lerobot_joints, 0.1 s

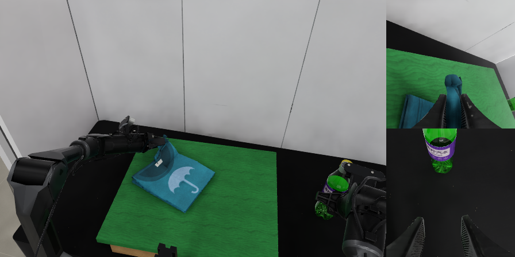R joints -16 53 -60 0 67 0, 221 -364 257, 55 -15 -82, -27 -96 0, 35. L joints 0 97 -60 -93 46 65, 436 159 179, 60 -71 -37, -26 -61 75, 12. Camera -265 -93 877, 74 15 -66, 19 -98 0
{"right_j1.pos": -16.0, "right_j2.pos": 52.7, "right_j3.pos": -60.2, "right_j4.pos": -0.3, "right_j5.pos": 66.7, "right_j6.pos": 0.1, "right_grip.pos": 35, "left_j1.pos": 0.5, "left_j2.pos": 97.4, "left_j3.pos": -60.1, "left_j4.pos": -92.5, "left_j5.pos": 46.1, "left_j6.pos": 64.6, "left_grip.pos": 12}

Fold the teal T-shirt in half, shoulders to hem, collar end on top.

{"right_j1.pos": -16.0, "right_j2.pos": 52.7, "right_j3.pos": -60.2, "right_j4.pos": -0.3, "right_j5.pos": 66.7, "right_j6.pos": 0.1, "right_grip.pos": 36, "left_j1.pos": 0.5, "left_j2.pos": 97.5, "left_j3.pos": -60.4, "left_j4.pos": -92.9, "left_j5.pos": 46.4, "left_j6.pos": 65.0, "left_grip.pos": 0}
